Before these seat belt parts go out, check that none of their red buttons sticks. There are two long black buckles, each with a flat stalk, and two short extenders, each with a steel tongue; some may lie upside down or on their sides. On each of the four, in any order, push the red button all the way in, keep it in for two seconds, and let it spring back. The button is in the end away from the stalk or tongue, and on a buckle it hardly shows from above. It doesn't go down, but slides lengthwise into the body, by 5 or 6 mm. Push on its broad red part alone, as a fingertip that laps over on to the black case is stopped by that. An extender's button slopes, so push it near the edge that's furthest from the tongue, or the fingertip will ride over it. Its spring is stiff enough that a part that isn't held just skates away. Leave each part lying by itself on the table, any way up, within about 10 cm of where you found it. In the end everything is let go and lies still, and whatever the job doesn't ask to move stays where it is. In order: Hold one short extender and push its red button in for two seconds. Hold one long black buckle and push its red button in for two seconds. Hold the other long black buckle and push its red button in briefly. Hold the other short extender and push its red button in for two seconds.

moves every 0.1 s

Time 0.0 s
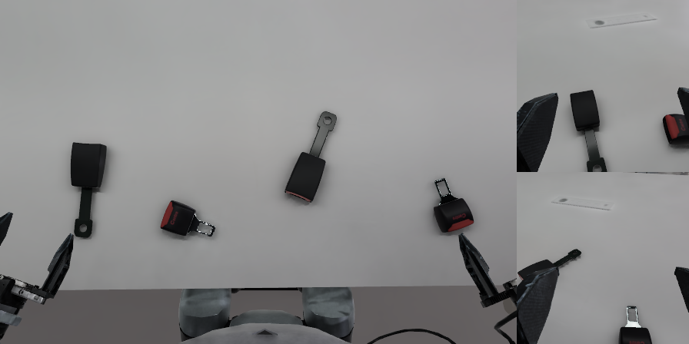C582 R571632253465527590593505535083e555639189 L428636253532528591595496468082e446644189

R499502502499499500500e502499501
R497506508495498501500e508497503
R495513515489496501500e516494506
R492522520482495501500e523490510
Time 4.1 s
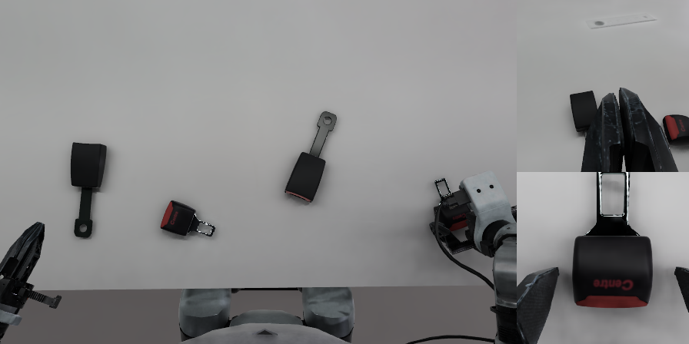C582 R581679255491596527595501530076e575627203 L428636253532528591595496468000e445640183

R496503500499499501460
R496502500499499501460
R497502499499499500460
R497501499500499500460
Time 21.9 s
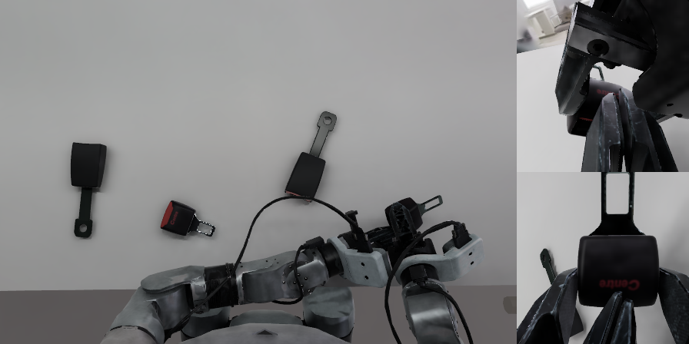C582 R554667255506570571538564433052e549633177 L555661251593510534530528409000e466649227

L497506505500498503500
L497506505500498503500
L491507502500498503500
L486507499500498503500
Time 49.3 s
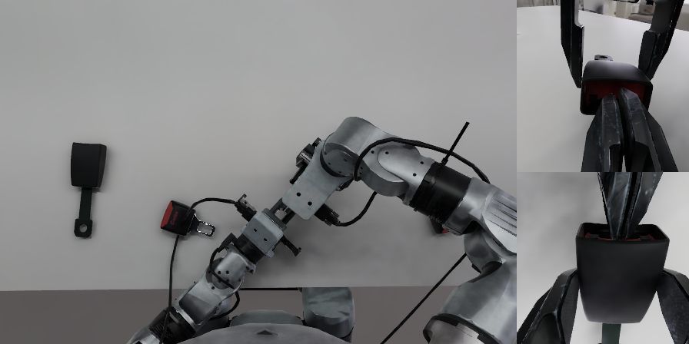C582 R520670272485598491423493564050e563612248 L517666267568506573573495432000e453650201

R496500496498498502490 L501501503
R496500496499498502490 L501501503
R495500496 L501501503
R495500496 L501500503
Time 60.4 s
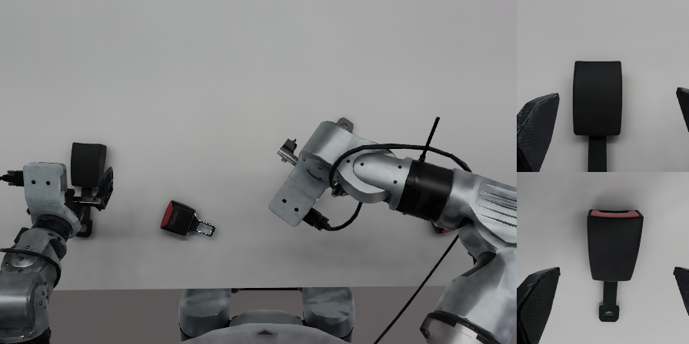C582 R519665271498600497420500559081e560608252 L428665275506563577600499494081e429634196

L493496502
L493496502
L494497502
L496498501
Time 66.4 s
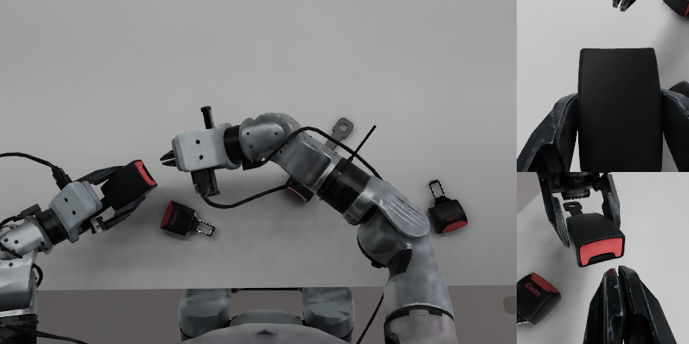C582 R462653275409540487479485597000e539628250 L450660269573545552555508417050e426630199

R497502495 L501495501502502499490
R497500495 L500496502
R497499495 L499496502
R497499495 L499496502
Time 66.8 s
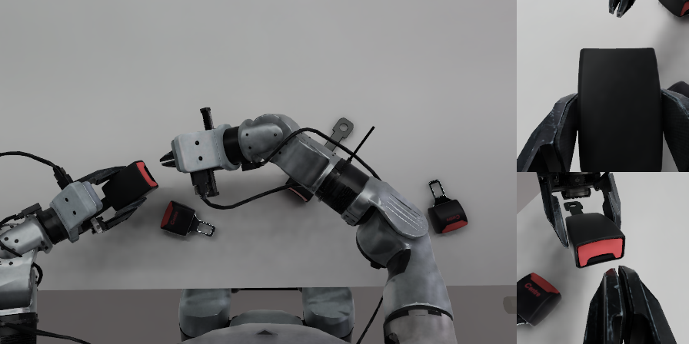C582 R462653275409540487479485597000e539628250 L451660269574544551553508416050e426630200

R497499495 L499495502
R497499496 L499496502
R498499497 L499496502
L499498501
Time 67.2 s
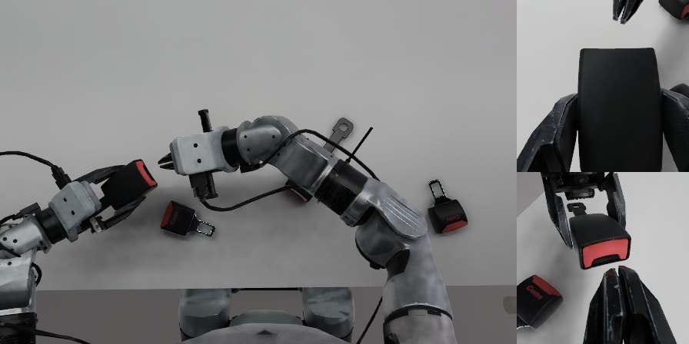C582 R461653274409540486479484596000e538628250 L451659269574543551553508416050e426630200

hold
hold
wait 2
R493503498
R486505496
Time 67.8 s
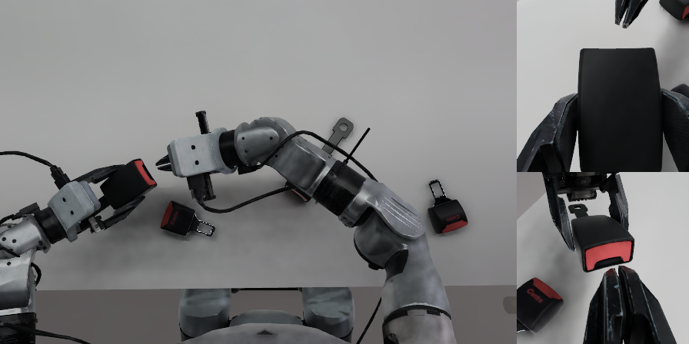C582 R461653273409539486478484596000e538628250 L451659269574543551553509416050e426630200

R488505498
R492504499
R492502498
R493501497
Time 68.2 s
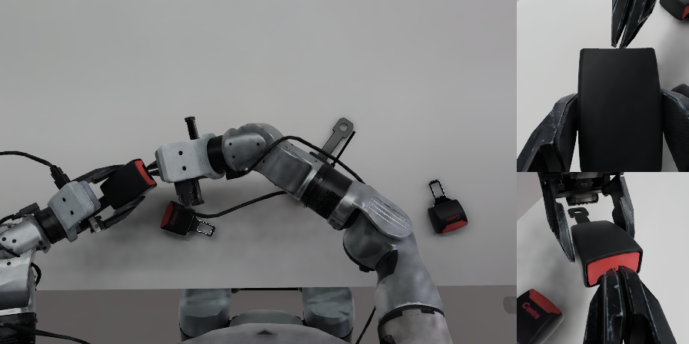C582 R456654272409539486478485596000e535629250 L451659269574543551553509416050e426630200

R495502498
R495502498
R494502497
R493502496
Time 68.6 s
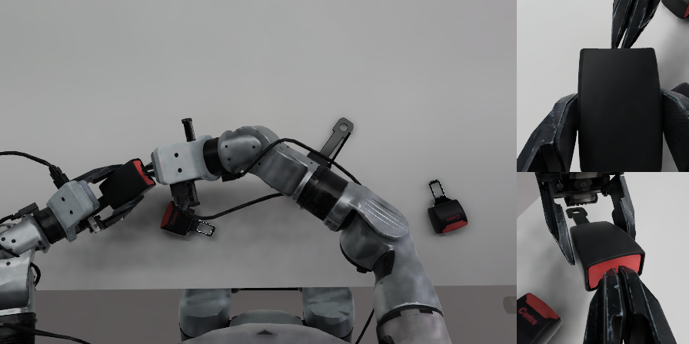C582 R455655271409539487479484597000e534629249 L450660269574544552554508416050e425630200

R493502495 L502499500
R494501495 L502499500
R494501495
R494500495
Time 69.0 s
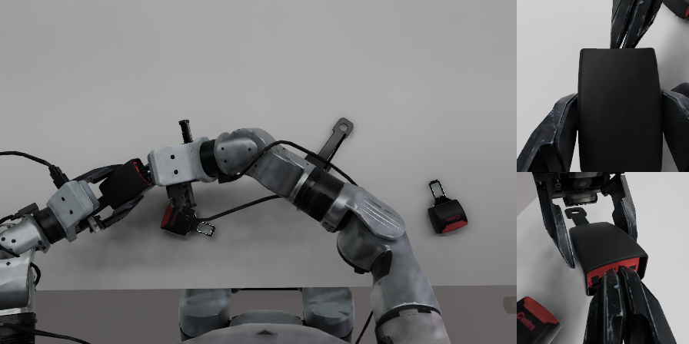C582 R454656271409540488480484597000e533630249 L450660269573544552554508417050e425630200

R495500494 L502499500
R495499494 L502498500
R495499494 L502498500
R495499494 L502498500
R495499494 L502499500
R495499494 L502499500
R495499494 L502499500
R496499494 L502498500
R495499493 L502499500
R495498493 L502498500
R496499493 L501499500
R495498493 L501499500
R495498493 L501498500
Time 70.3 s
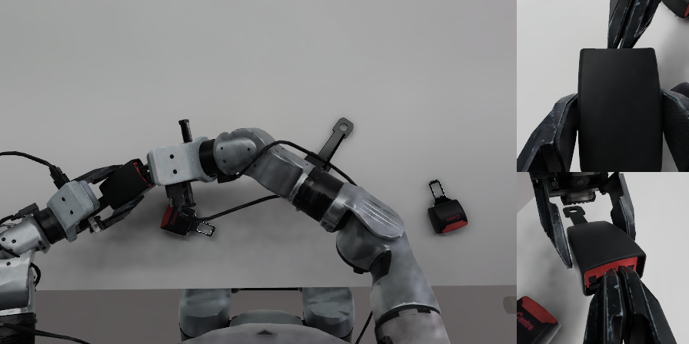C582 R454656272409540488481484597000e532630249 L450660269573544552554508416050e425630200

R496499493
R495499493 L501498500
R495498493
R495498493 L501499500
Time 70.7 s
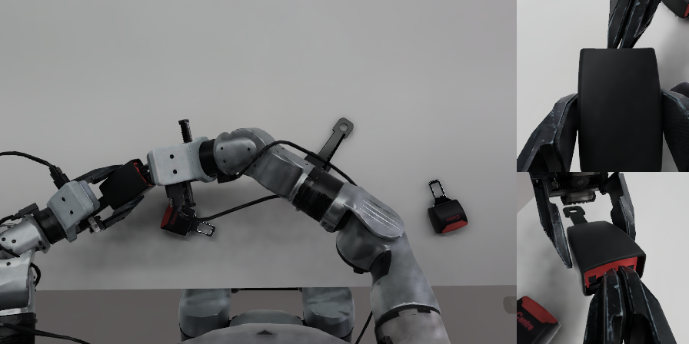C582 R454656272409540488481484597000e532630249 L450660269573544552554508416050e425630200

R495498493 L501499500
R495498493 L501499500
R495499493 L501499500
R495499493 L501498500
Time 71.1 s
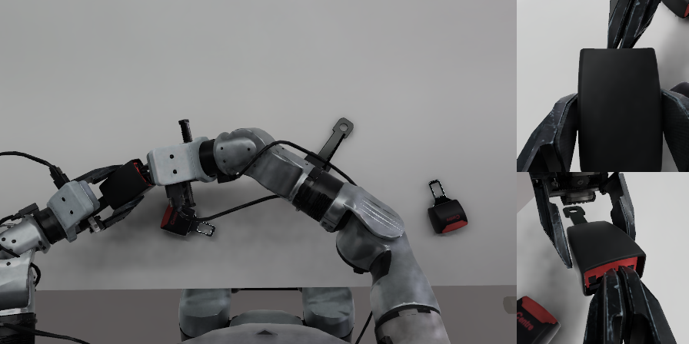C582 R454656272409540488481484597000e532630249 L450660269573544552554508416050e425630200

R495498493
R496499493 L501499500
R496499493 L501498500
R495498493 L501499500
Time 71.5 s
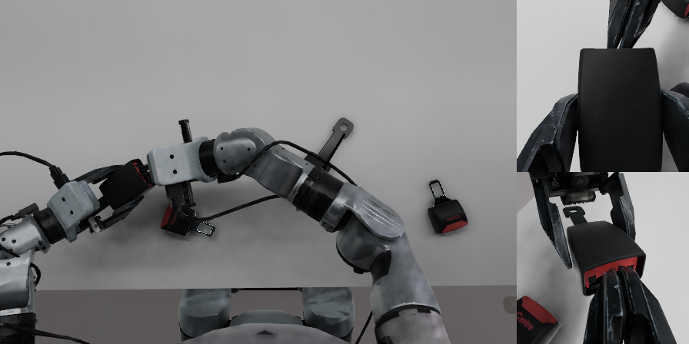C582 R454656272409540488481484597000e532630249 L450660269573544552554508416050e425630200

R495498493
R495499493
R495498493
R495498493
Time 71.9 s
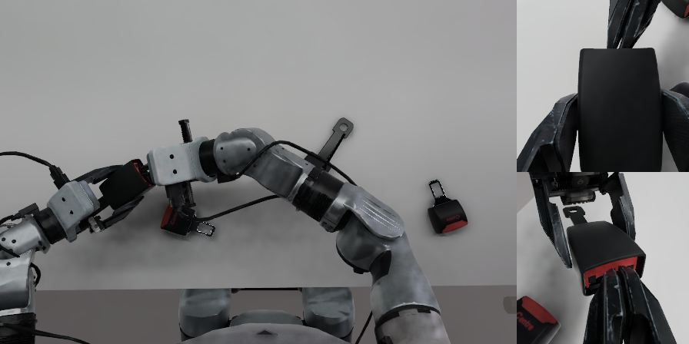C582 R454656272409540488481484597000e532630249 L450660269573544552554508416050e425630200

R495498493
R495499493
R495499493
R496498493
R500497496
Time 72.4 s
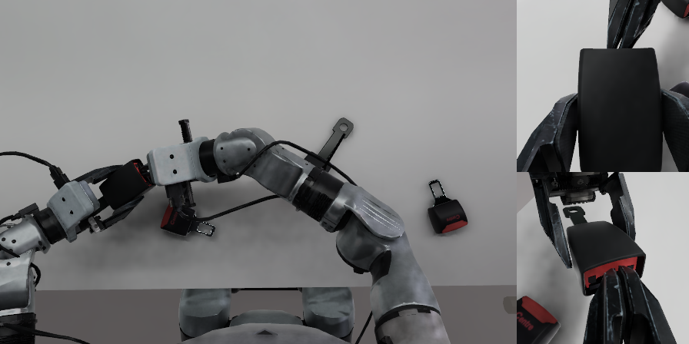C582 R454656272409540488481484597000e533629249 L450660269574544552554508416050e425630200

R504496499
R508495501
R511494503 L498501502
R510492499 L497502501
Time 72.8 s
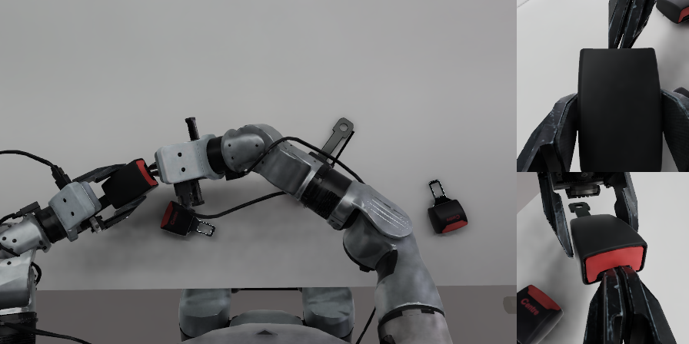C582 R457655272410541486478484596000e535629250 L452658269575542551552510415050e426630200

R509492494 L496504500498497501490
R506494489 L493508501497497502490
R503494486 L491510503496497502490
R501492486499500500540 L488513504495497503490
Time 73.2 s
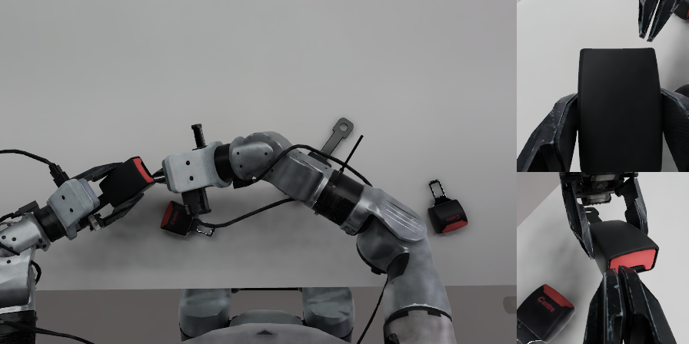C582 R459653268409540486478484596005e539630249 L450660270573544552555508417050e426630201

R502491487499500500540 L487515503494497503490
R501488491499500500540 L487515503494496504490
R501486494499500500540 L487515503494496504490
R500484498499500500538 L487514503494497504490
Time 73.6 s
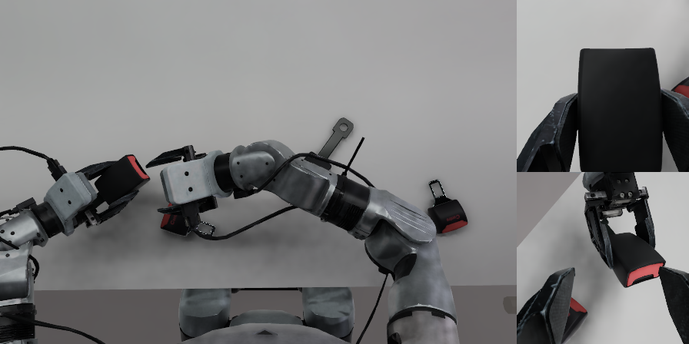C582 R460650265410540486478484596067e542630249 L446664272570549552558505419050e425631203

R500481501500501501523 L487514504494497504490
R500487502500501501507 L487515503494497504490
R500492502 L487515502494496504490
R499496503 L487514502494496504490
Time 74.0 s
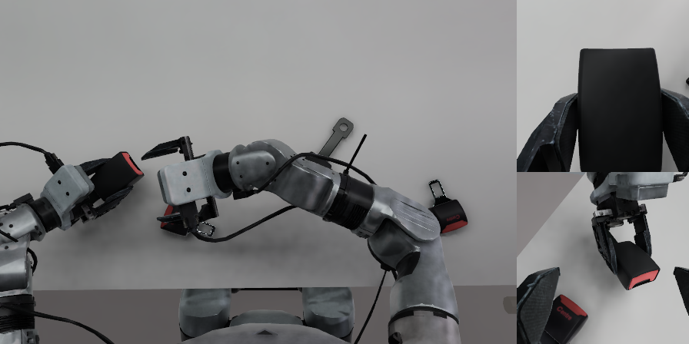C582 R460647265410540486478484596081e542629249 L443668273566553552560503420050e425631205

R499496503 L487514503494497503490
R500496503 L486514504494497504490
R500496503 L486514503494497504490
R500497502 L489516501494497503490
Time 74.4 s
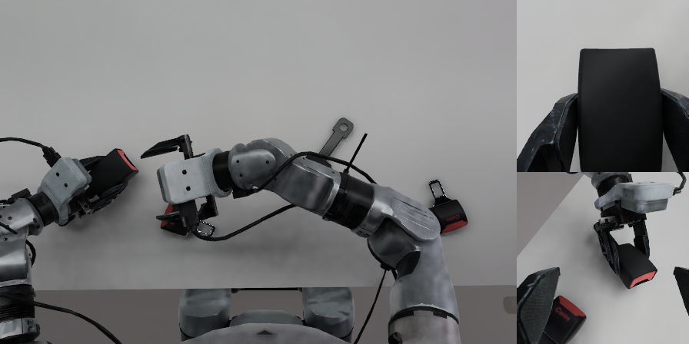C582 R459646265409540486478484596081e542628250 L439673275562559551564500423050e425632209

R500498501 L490516501495497503490
L493514499497499502490
L496511498
L498508499
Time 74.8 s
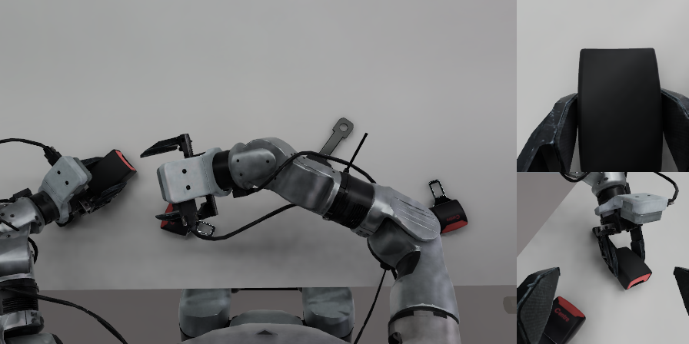C582 R459646265409540486479484596081e542628250 L437677275561561551565499424050e426633210

L499506499
L499504499499500501515
L499503499499500501515
L498497499499500501530
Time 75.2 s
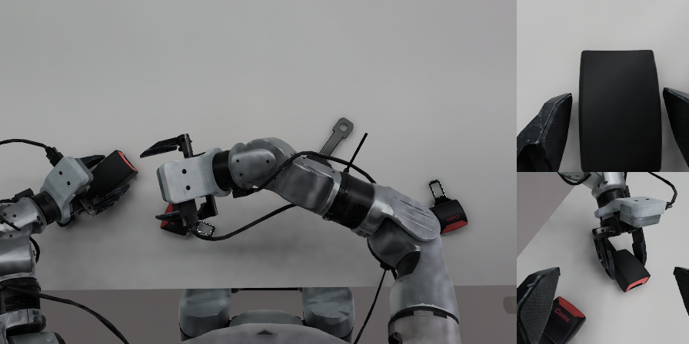C582 R459646265409540486479484596081e542628250 L437677275561561551565499424066e426633211

L497492497499500501521
L496487496499500501511
L495485497
L496485498
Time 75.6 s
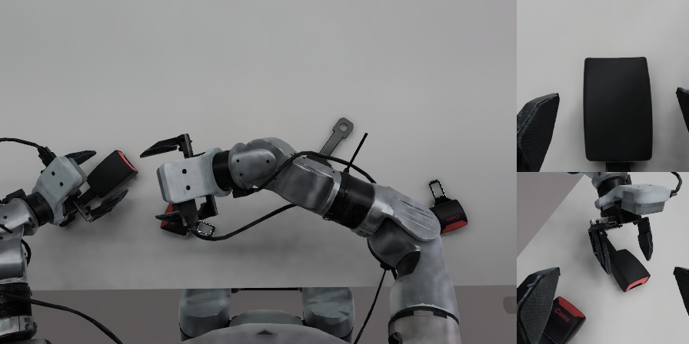C582 R459646265409540486479484596081e542628250 L436673275560561551565499424081e425631209

L497485498
L498486498
L498488499
L498491499
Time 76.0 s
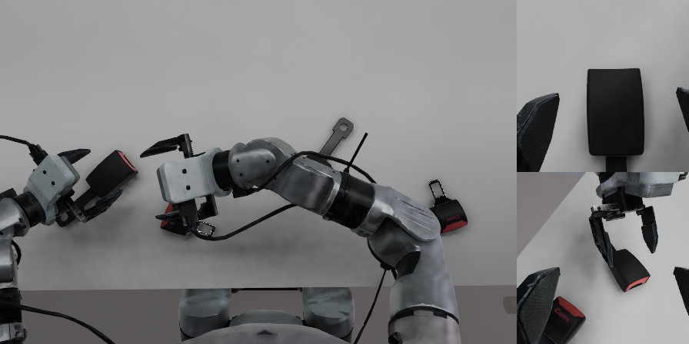C582 R459646265409540486479484596081e542628250 L436668275561561551565499424081e423628208

L497495499
L497496499
L497496499
L497495498
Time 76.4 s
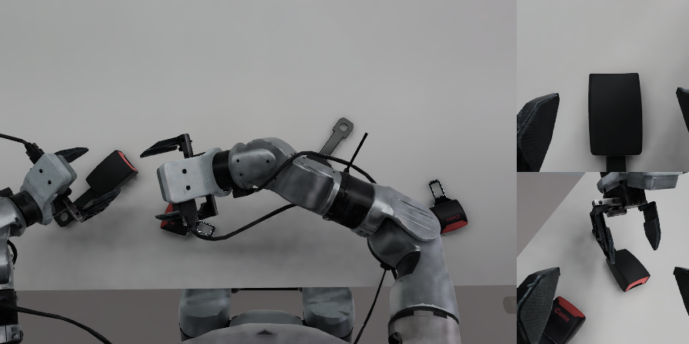C582 R459646265409540486479484596081e542628250 L436666275561561551565499424081e423627207

L497495498
L497495499
L497496499
L497499499
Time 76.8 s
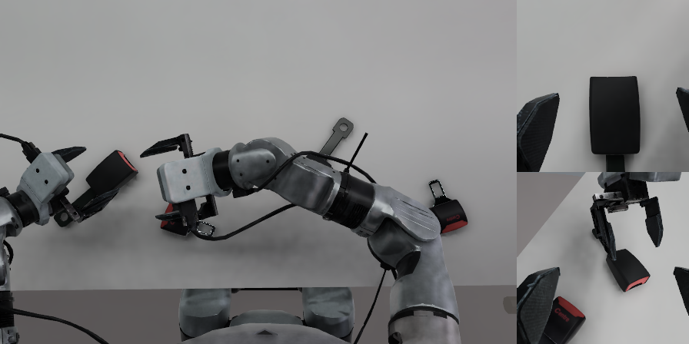C582 R459646265409540486479484596081e542628250 L436664275561561551565499424081e422626207

L497500499
L497501499
L497501499
L497501499
L498501499
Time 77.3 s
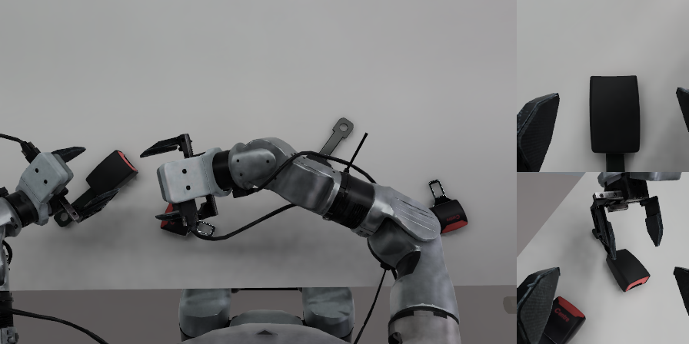C582 R459646265409540486479484596081e542628250 L436664275561561551565499424081e422626207

L498501499
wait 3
R499501500499501500500e500501499
R498502500498504500500e500502498
R497505500496508500500e501504497
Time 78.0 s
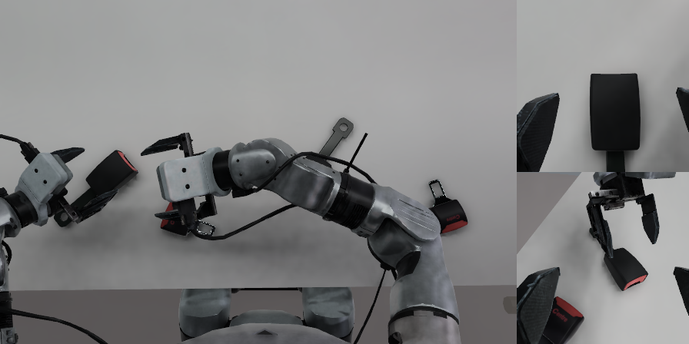C582 R459646266409540489482485597081e542629249 L435664274560562551565499424081e422626207

R497509498494511500500e502507494
R498514495492514499500e503509493
R499518493491516497500e503510491
R501521490491517495500e503510490
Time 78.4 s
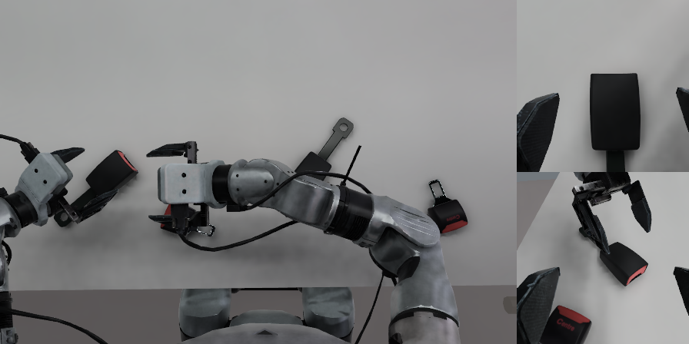C582 R459650266408540503501493600081e543631247 L435664274560562550565499424081e422626207

R505525489491518493500e503511489
R508527484492516492500e503511489
R511527481493515490500e503510488
R514527479494513489500e503510489
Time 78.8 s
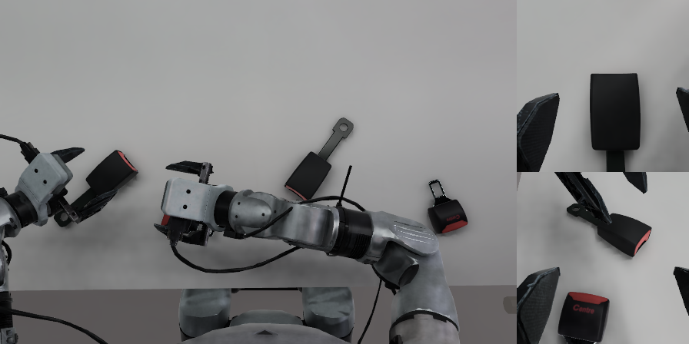C582 R462658262415549519522501598081e544635243 L435664274560562551565499424081e422626207

R515525479495511488500e502509489
R515521478497508489500e502508490
R514518480498506490500e502507491
R511514482499503493500e501506492
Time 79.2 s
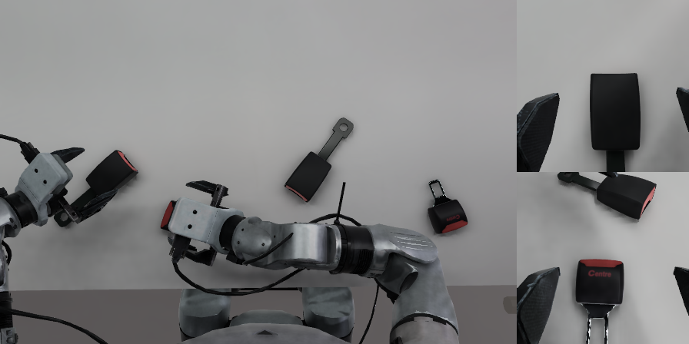C582 R467665257424560527533500594081e545637240 L435664274560562551565499424081e422626207

R508510487499502495500e501504494
R503506490499500497500e500503496
R501504492
R500504493
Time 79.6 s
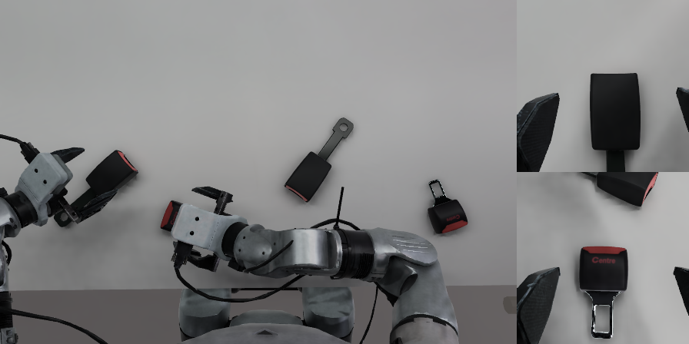C582 R468666255427562528535499594081e545637240 L435664274560562551565499424081e422626207

R500503494
R500503494
R500503494
R499502496
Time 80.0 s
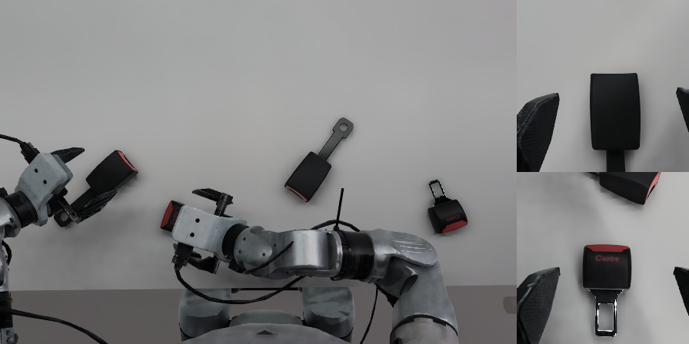C582 R468666254427563527534500594081e545638239 L435664274560562551565499424081e422626207

R499501497
hold
hold
hold
hold
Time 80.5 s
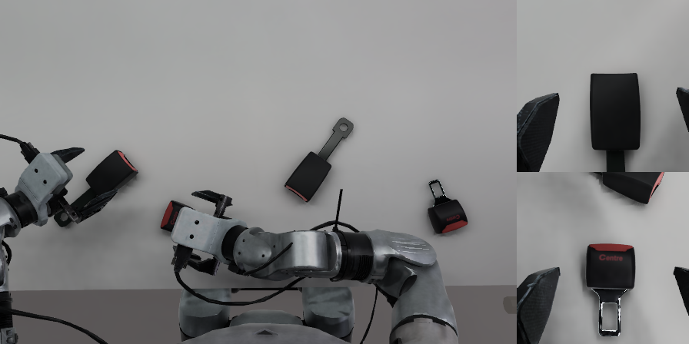C582 R468667254427563526534500594081e545638239 L435664274560562551565499424081e422626207

R496503501 L503499497498501498460
R492505502 L506499494496503496460
R490509504500502500500 L509498492495504494460
R491510505 L511497492495505494460
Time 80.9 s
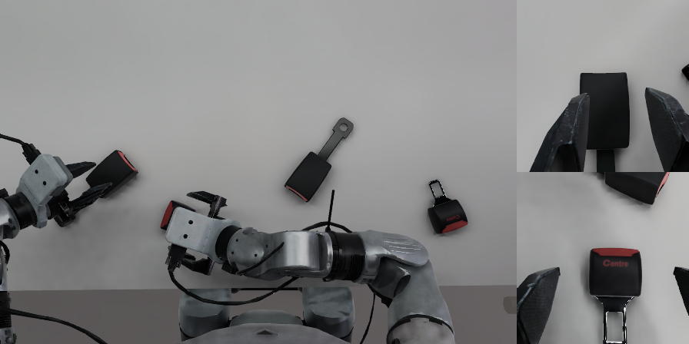C582 R465669254427563526534501594081e543639239 L437664272564562546562493422028e422625207

R493512505 L511497492495504494464
R495513504 L511497492495504494481
R496514504 L512497491495505494500
R496513503 L511497491495505494500
